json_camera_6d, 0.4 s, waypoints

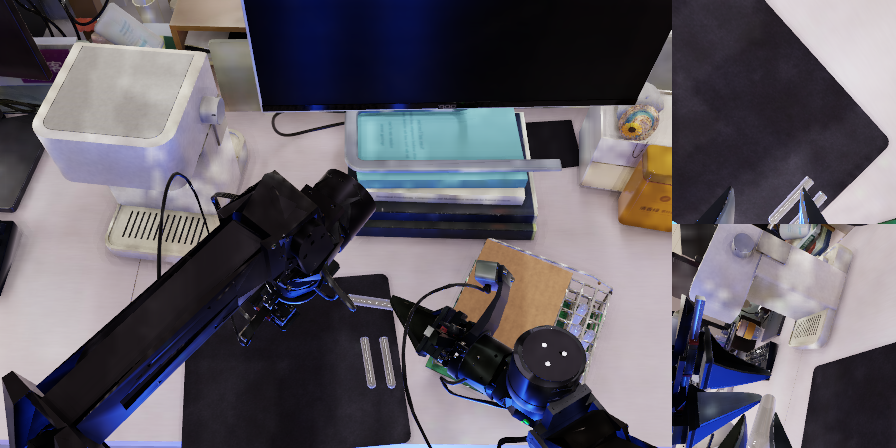R 75 94 747, -72 -48 49, 43 25 87, 10. L -52 83 790, -9 30 95, 63 -72 29, 29. Camera 866, -4 -54 -84
{"right": {"position": [0.075, 0.094, 0.747], "rotation": [0.542, -0.840, -0.024, 0.425, 0.249, 0.870], "gripper": 0.010}, "left": {"position": [-0.052, 0.083, 0.790], "rotation": [-0.771, -0.625, 0.120, 0.630, -0.721, 0.290], "gripper": 0.029}}

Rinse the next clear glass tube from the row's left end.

{"right": {"position": [0.134, 0.089, 0.744], "rotation": [0.339, -0.937, -0.087, 0.544, 0.120, 0.830], "gripper": 0.004}, "left": {"position": [-0.027, 0.103, 0.802], "rotation": [-0.687, -0.706, 0.174, 0.725, -0.649, 0.231], "gripper": 0.021}}
